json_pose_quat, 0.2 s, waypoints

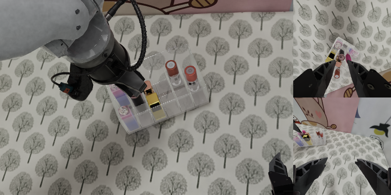R 363 -304 132, 79 20 -58, 27 -96 2, 79. L 487 -3 106, 11 -8 -99, 54 84 -1, 30. Camera 170 -217 713, 42 26 -87, 14 -97 -21
{"right": {"position": [0.363, -0.304, 0.132], "rotation": [0.051, -0.881, -0.124, -0.454], "gripper": 0.079}, "left": {"position": [0.487, -0.003, 0.106], "rotation": [0.063, 0.283, 0.957, -0.022], "gripper": 0.030}}

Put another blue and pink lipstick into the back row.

{"left": {"position": [0.478, 0.002, 0.119], "rotation": [0.059, 0.341, 0.938, -0.030]}}
